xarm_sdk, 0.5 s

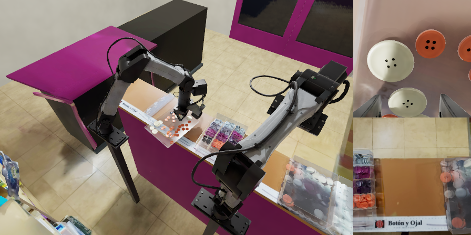R 277 -357 323, 49 0 -87, 0 -100 0, 98. L 303 79 15, -3 3 -100, -98 -19 3, 45. Camera -280 -312 827, 52 38 -76, 60 -80 0
right.set_servo_cartesian([276.9, -356.6, 322.9, -179.7, -29.1, -0.1])
right.set_gripper_position(850)
left.set_servo_cartesian([302.7, 78.9, 15.3, 178.5, 1.9, -79.3])
left.set_gripper_position(387)

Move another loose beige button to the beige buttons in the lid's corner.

right.set_servo_cartesian([277.1, -356.6, 323.0, -179.7, -29.1, 0.0])
left.set_servo_cartesian([302.8, 78.9, 15.3, 178.5, 2.0, -79.3])
left.set_gripper_position(348)
